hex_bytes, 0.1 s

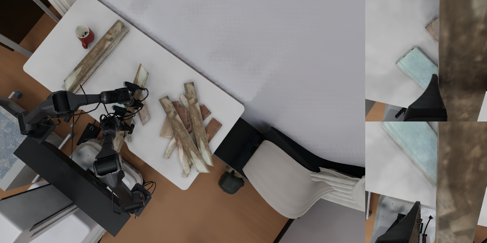R -323 1336 88, 1 100 1, 95 0 -31, 99. L -279 1342 209, -2 100 -1, 95 2 -32, 61. Camera 1443, 0 100 8, 100 0 0

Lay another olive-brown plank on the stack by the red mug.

7F485F7AA8048097C60008287BE7F97F77F2815C9D
